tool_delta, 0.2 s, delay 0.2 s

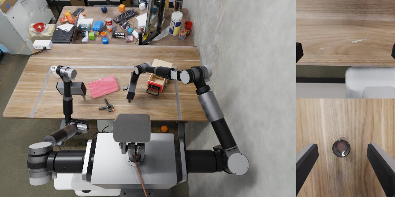R -123 1071 650, -25 97 2, 8 0 100, 45. L -463 1049 607, 0 100 -2, 100 0 1, 82. Camera 1166, 1 86 50, 100 -1 0

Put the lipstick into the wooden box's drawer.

R498502517500501501501 L501501498500500500500
